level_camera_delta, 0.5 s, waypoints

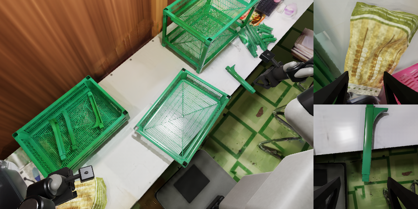R 468 748 456, -29 91 31, 76 2 65, 63. L -298 745 0, 8 99 -11, 39 -13 -91, 47. Camera 861, 0 92 40, 100 0 0

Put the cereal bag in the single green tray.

R506529495500506499502 L505501474491528501501
